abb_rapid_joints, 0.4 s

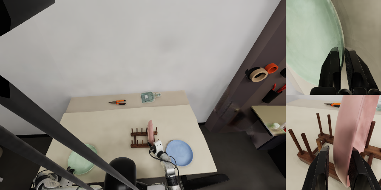R joints -5 -31 -4 -22 35 29 19, 327 -139 107, 84 50 -22, 49 -87 -8, 20. L joints -26 104 -73 35 36 -56 34, 174 359 42, 51 -32 -80, -67 43 -60, 4. Camera -111 -56 1020, 70 -4 -71, -3 -100 2
T_ROB_R: MoveAbsJ [-5.2,-30.7,-4.1,-21.5,35.2,29.1,19.4], vmax, fine, tool0;
T_ROB_R: g_MoveTo 20.1;
T_ROB_L: MoveAbsJ [-25.5,103.8,-73.0,35.4,35.8,-55.7,34.4], vmax, fine, tool0;
T_ROB_L: g_MoveTo 4.3;

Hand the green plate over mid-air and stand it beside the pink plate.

T_ROB_R: MoveAbsJ [9.7,-34.9,-14.1,-30.9,39.2,25.8,25.5], vmax, fine, tool0;
T_ROB_R: g_MoveTo 20.2;
T_ROB_L: MoveAbsJ [-30.2,119.0,-68.0,12.6,21.2,-54.7,15.3], vmax, fine, tool0;
T_ROB_L: g_MoveTo 0.0;
